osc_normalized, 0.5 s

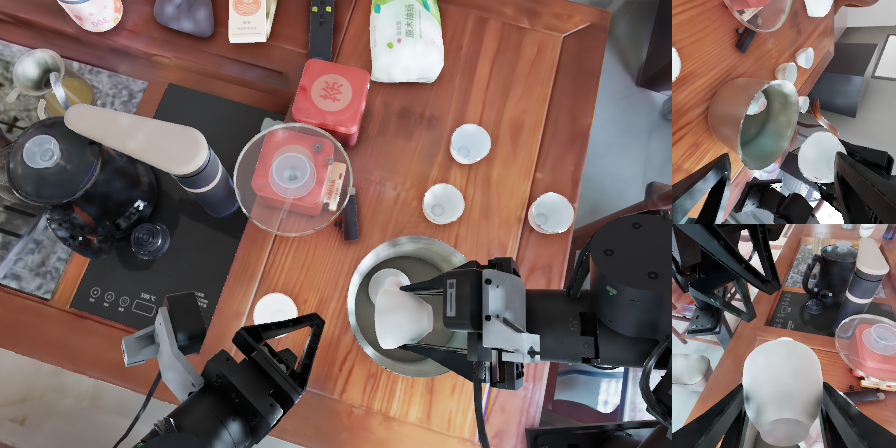R 182 -38 210, 11 88 -46, 99 -12 0, 48. L 165 73 204, 55 -60 -58, 41 -41 81, 71. Camera 173 38 630, 24 -2 -97, -6 -100 1

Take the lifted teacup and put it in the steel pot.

[0.006, -0.035, -0.086, -0.458, -0.142, 0.286, 0.15, 0.108, 0.075, -0.258, 0.452, 0.347, 0.035, -0.46]
